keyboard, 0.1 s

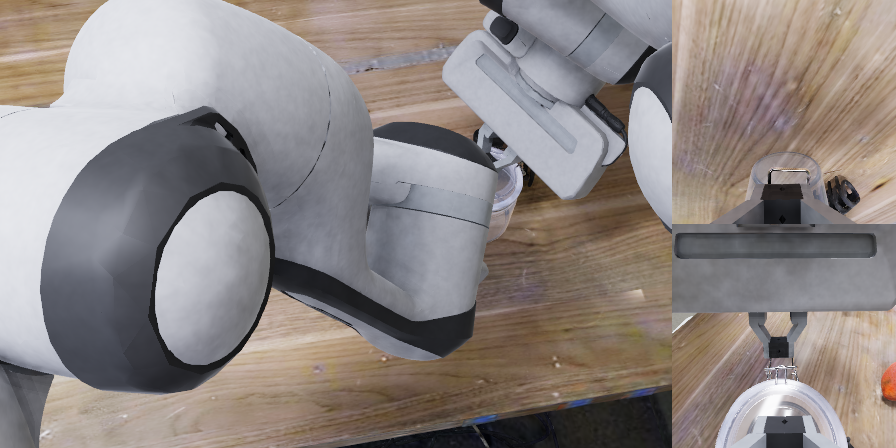R 159 778 541, -49 80 -35, -58 0 81, 0. L 99 811 491, 46 82 33, -60 1 80, 0. Camera 880, 0 86 51, 100 0 0

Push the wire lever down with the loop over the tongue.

L> d1 f2 w1
